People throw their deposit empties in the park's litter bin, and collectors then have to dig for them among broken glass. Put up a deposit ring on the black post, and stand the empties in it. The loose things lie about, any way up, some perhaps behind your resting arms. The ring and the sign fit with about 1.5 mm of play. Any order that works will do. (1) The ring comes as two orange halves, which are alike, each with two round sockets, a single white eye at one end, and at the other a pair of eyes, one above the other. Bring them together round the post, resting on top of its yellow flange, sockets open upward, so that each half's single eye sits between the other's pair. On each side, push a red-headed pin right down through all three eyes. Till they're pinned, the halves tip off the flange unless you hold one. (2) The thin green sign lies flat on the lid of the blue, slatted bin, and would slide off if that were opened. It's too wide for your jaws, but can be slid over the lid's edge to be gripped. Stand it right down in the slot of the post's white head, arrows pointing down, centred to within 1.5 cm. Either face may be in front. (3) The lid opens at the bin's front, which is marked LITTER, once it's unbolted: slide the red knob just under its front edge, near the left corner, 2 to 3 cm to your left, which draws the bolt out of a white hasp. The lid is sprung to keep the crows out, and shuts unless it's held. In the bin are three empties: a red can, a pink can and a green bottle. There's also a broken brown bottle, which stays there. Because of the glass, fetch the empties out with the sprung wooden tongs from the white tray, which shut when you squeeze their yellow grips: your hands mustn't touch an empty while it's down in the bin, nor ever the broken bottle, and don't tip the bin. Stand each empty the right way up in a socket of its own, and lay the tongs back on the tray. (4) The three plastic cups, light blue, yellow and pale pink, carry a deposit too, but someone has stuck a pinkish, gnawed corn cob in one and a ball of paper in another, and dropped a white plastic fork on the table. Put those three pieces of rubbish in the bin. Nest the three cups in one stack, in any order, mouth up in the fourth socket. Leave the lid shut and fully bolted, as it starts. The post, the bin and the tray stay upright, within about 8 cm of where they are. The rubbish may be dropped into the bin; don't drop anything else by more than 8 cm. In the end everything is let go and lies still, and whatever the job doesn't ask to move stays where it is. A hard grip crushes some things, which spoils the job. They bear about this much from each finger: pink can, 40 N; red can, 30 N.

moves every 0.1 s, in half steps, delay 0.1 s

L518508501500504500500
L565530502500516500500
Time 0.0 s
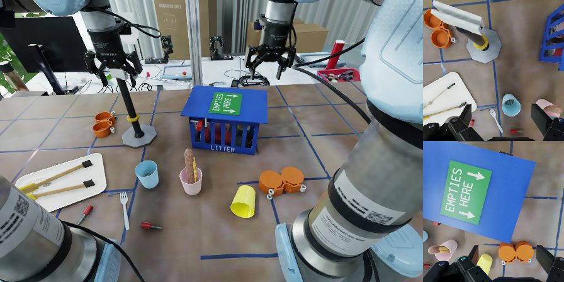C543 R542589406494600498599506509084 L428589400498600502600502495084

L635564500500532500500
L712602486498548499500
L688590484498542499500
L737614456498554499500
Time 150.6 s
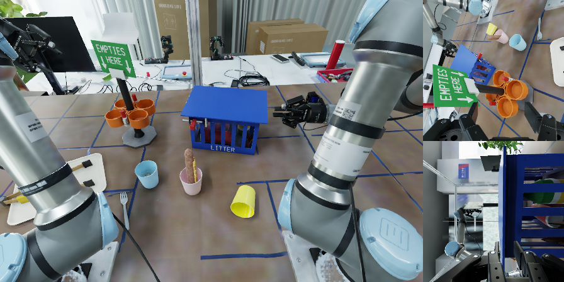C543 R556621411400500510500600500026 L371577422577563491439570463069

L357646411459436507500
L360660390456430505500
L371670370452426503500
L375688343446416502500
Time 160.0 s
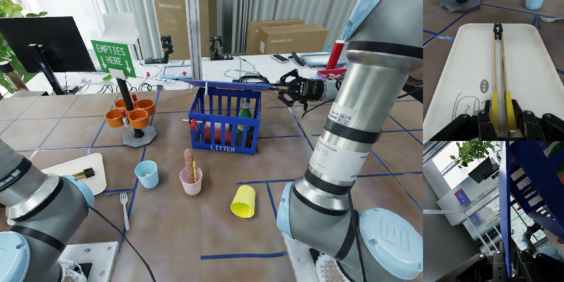C543 R549598420401497513489579440014 L339665356563571531545500411032

R511448554443502507500
R512452557443500507500
R510456560443500507500
R511462559448500507500
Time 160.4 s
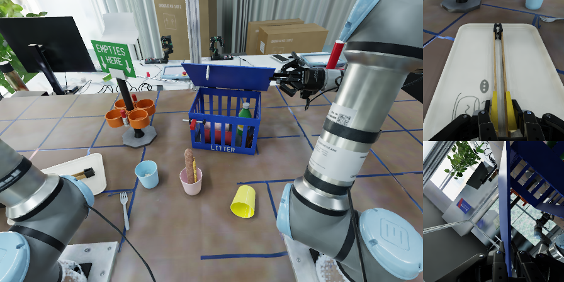C543 R550591426401497515487563423014 L339665356563571531545500411032

R508470555453500506500
R508474551456500505500
R506482538469500503500
R506484538470498504500
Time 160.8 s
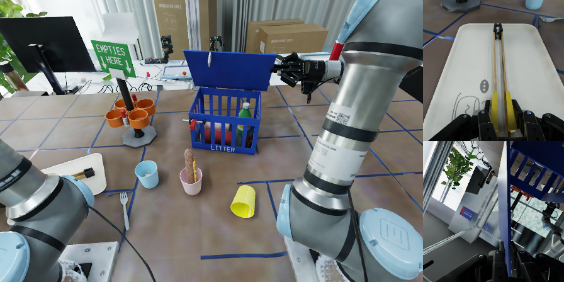C543 R551587432401498515486546412014 L339665356563571531545500411032

R506486538470498504500
R507486541468498505500
R505490532473498503500
R506492535471498502500
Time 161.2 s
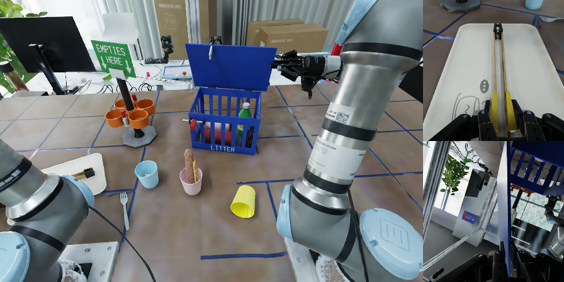C543 R552585437401498515486534407014 L339665356563571531545500411032

R506492538470498504500
R506492542469498503500
R506494535473498503500
R506496535473498503500
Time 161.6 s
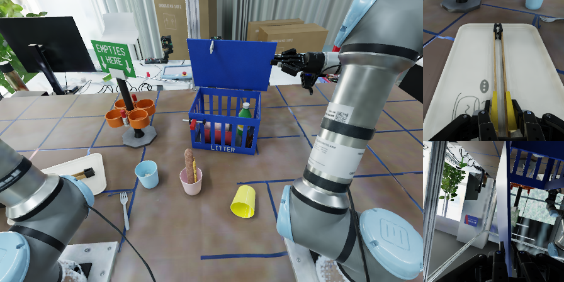C543 R553584441401499514486522403014 L339665356563571531545500411032

R506498535473498503500
R507498536473498503500
R506498535473498503500
R507500533475498504500
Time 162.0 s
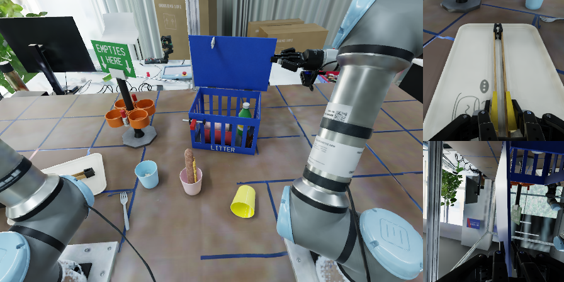C543 R554584445401499513487511401014 L339665356563571531545500411032

R506500531477498503500
R504502530477498503500
R505502528480496503500
R504502525481496501500
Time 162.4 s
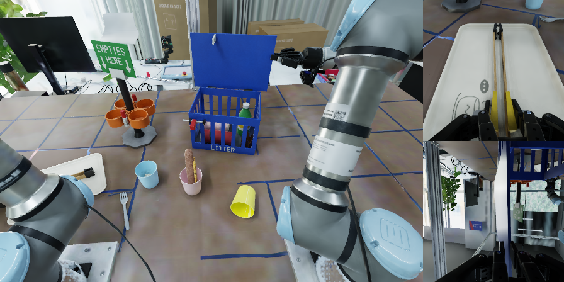C543 R554584449401499512488501401014 L339665356563571531545500411032

R503502523483496502500
R504502518486498501500
R502502517487498502500
R501502514489498503500
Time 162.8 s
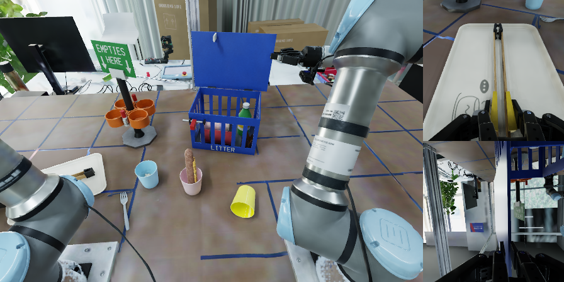C543 R555584452401499511489494401014 L339665356563571531545500411032

R501502514490498501500
R502504513490498501500
R500504512490498501500
R501504510492500502500
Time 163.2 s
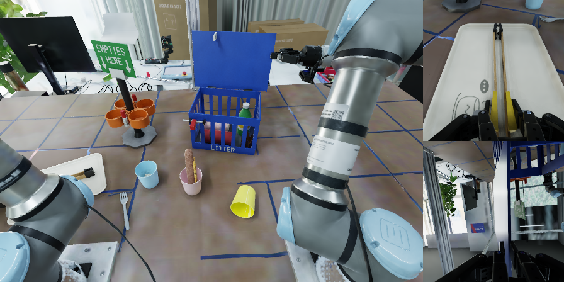C543 R555584453401498511490490401014 L339665356563571531545500411032

R501504510492500502500
R501502510493500501500
R501502510493500501500
R501502510493498501500
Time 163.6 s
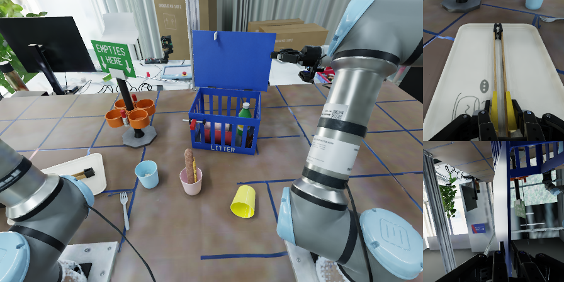C543 R555584454401498510490486402014 L339665356563571531545500411032

R501502510493498501500
R501502510493498501500
R500504509495498502500
R500504509495500502500
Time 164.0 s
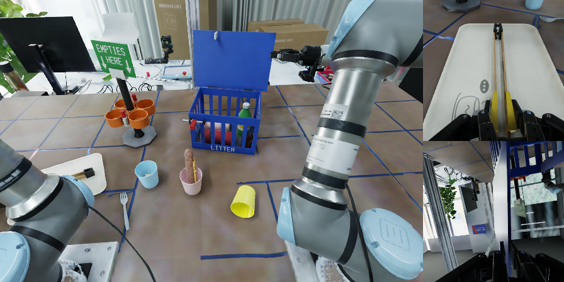C543 R556584456400498510491483402014 L339665356563571531545500411032

R500504509495500502500
R501502507495500502500
R501502507
R500502504
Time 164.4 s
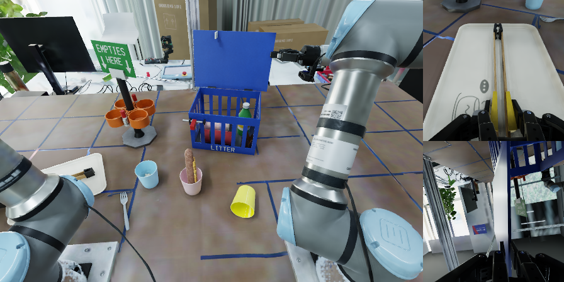C543 R556584456400498510491481402013 L339665356563571531545500411032

hold
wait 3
L499478497
L499456497
L499412497500500500515
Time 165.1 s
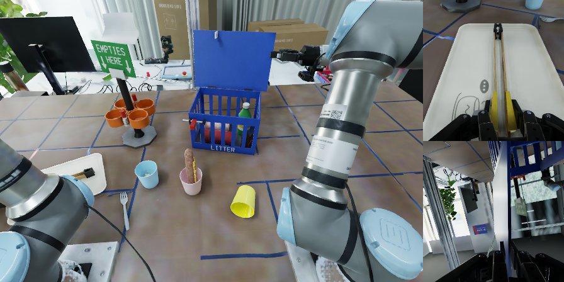C543 R556585457400498510491480402013 L339665356563571531545500410032

L497374501502500501515
L510348503505506503515
L521334507510510503515
L549350516518522508515
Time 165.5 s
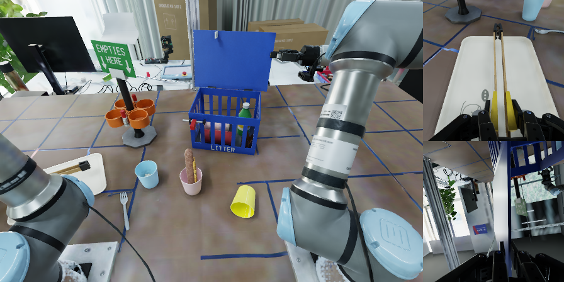C543 R556585457400498510491480402013 L339652356563571531544500410040

L571372524526532510500
L589392529534540512500
L601406533538544514500
L604414535542546514500
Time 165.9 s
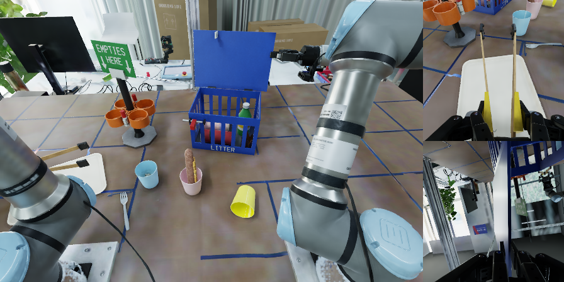C543 R556585457400498510491480402013 L346636358564571530533510406048

L608418535542548514500
L610420536542550514500
L611420535542550514500
L613420536542550514500
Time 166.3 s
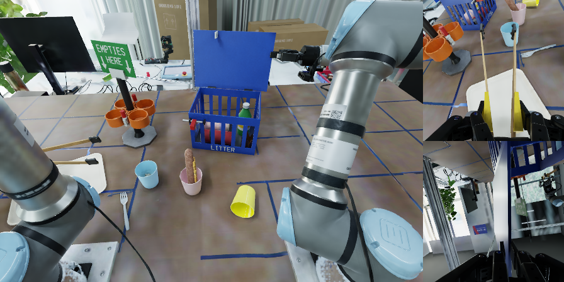C543 R556585457400498510491480402013 L359626362566569529513528405048

L613422536542550514500
L611422535542550514500
L611420535544550515500
L610420536544550515500
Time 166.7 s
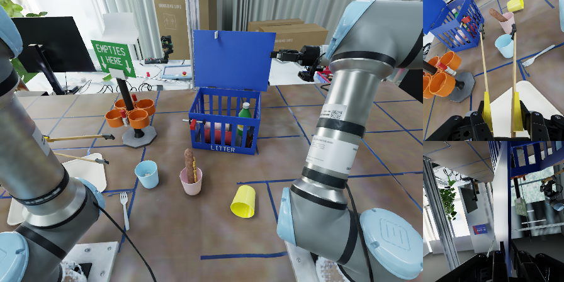C543 R556585457400498510491480402013 L372617367568568527491544411048

L611420535544550515500
L611420535544548515500
L611420535542548514500
L611420535542548514500
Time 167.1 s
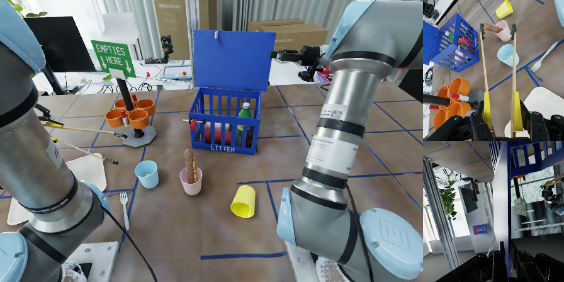C543 R556585457400498510491480402013 L386608371569568525471558424048

L610420536542550514500
L610420536542550514500
L611420535542550514500
L611420535544550515500
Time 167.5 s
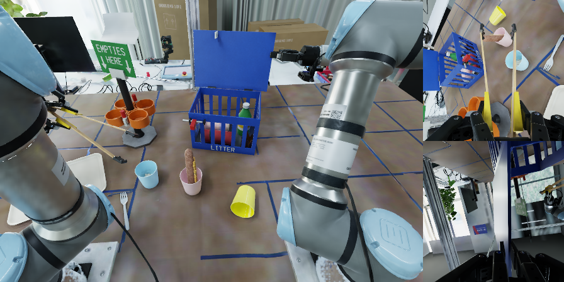C543 R556585457400498510491480402013 L399598375570568522453567442048

L611420535544550515500
L611420535544550515500
L610420536544550515500
L610418536542550514500
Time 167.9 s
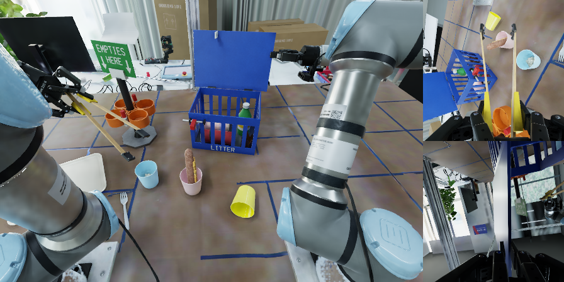C543 R556585457400498510491480402013 L412589380570569520439572466048

L611418535542550514500
L611418535542550514500
L611420535543550513500
L610420536543550513500
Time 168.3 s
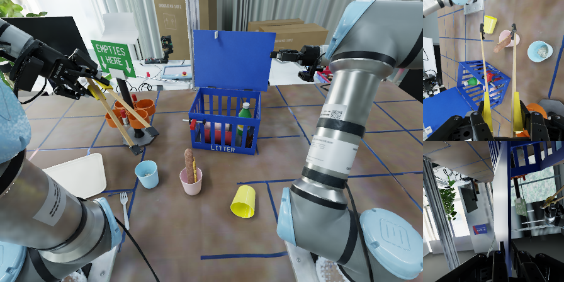C543 R556585457400498510491480402013 L425580384570570517430571492048

L610420536545550514500
L608422535542548514500
L607422534542548514500
L594432529537542512500
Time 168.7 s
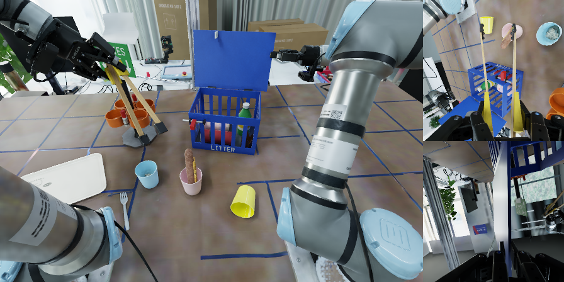C543 R556585457400498510491480402013 L438571388569571515428566520048

L580442524531536510500
L556458518522526505500
L535472511514516503500
L519484506508508502500
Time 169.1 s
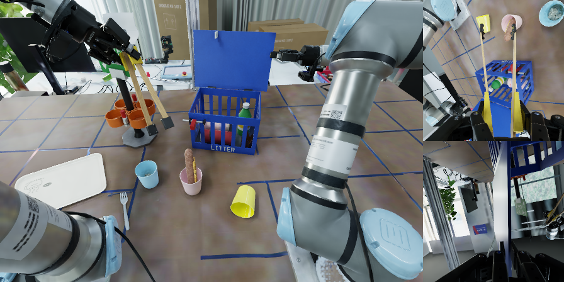C543 R556585457400498510491480402013 L448564392568572514429559539048

L510490503506504501500
L503494502
L502496501
hold
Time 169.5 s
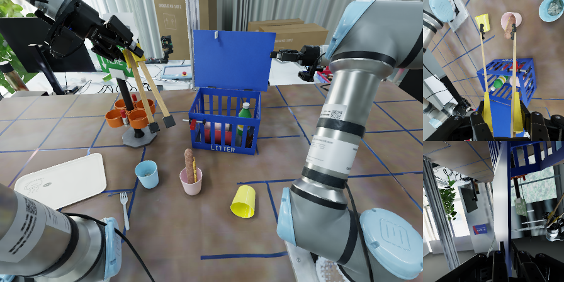C543 R556585457400498510491480402013 L450563392568572514430558542048

L507494513504506500500
L527490550515520502500
L562488603531542501500
L606494658547564501500
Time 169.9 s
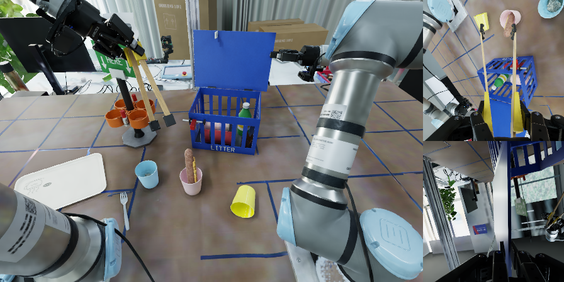C543 R556585457400498510491480402013 L451562394568572514431556546048

L658508701562582500500
L638512667551568499500
L673530670555574496500
L695548659556576495500
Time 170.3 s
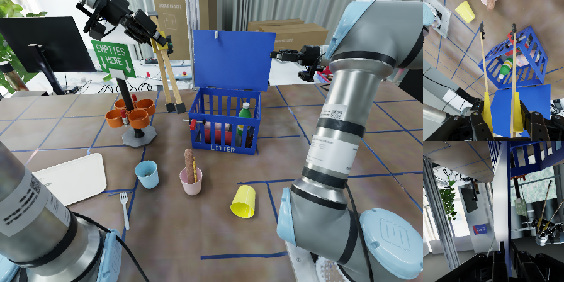C543 R556585457400498510491480402013 L466561414571570509449543574048

L659544621544560495500
L663552607541556496500
L632548579532544495500
L596536554523530497500
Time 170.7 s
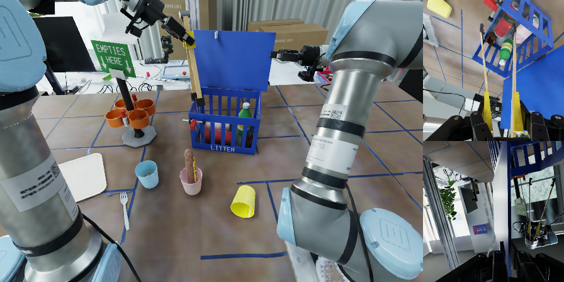C543 R556585457400498510491480402013 L486566431574567503472526592048

L561526534514520499500
L533516519507510499500
L516510509
L506506506
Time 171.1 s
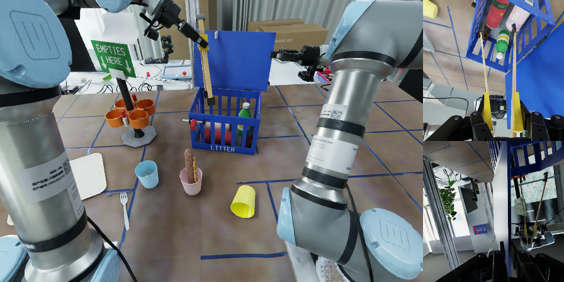C543 R556585457400498510491480402013 L495569436575566501482519597048

L503506504
L501504503
hold
hold
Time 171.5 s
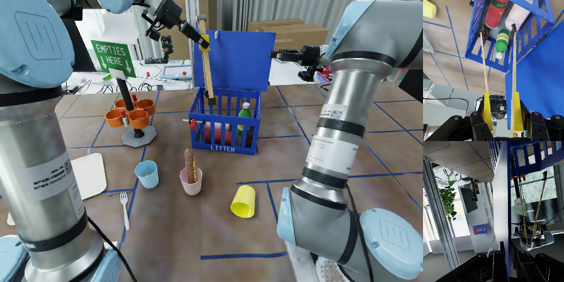C543 R556585457400498510491480402013 L496570436575566500483519597048

L503518490503506502500
L517562466513520505500
L534618432527540508500
L545666399539556513500
L547682379545564514500
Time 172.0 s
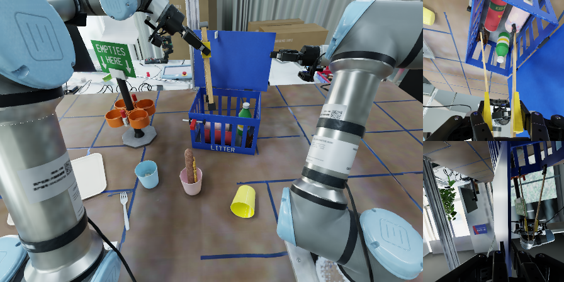C543 R556585457400498510491480402013 L498577433574567498490514599048

L540660387540558511500
L526614416528542507500
L515568444519526504500
L508534470510514503500
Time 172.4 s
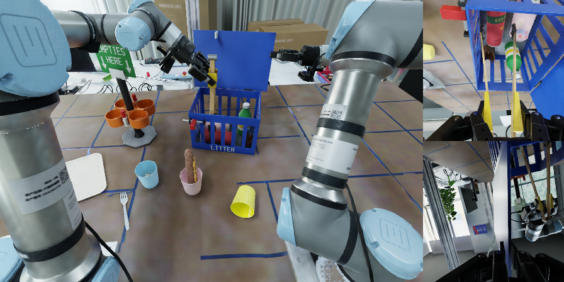C543 R556585457400498510491480402013 L503596421570571492513498599048

L503514483504506500500
L500506491
L500500496
hold
